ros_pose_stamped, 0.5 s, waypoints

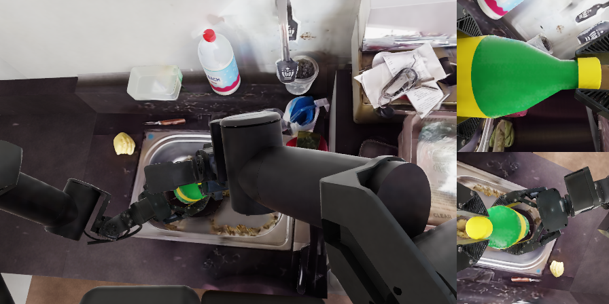R 364 17 376, 16 42 -89, 93 22 28, 30. L 397 57 248, 60 -69 -40, -80 -47 -37, 84. Camera 146 -199 1115, 34 20 -92, 7 -98 -19
right_pose: {position: {x: 0.3644, y: 0.0172, z: 0.3755}, orientation: {x: -0.582, y: -0.779, z: -0.225, w: 0.063}}
right_gripper: {position: 0.0297}
left_pose: {position: {x: 0.3971, y: 0.0567, z: 0.2484}, orientation: {x: 0.672, y: -0.499, z: 0.534, w: 0.118}}
left_gripper: {position: 0.0836}

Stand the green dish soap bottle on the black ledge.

right_pose: {position: {x: 0.3658, y: 0.0199, z: 0.3782}, orientation: {x: -0.851, y: -0.472, z: -0.179, w: 0.146}}
right_gripper: {position: 0.0285}
left_pose: {position: {x: 0.3976, y: 0.0574, z: 0.2487}, orientation: {x: 0.672, y: -0.498, z: 0.535, w: 0.118}}
left_gripper: {position: 0.0616}
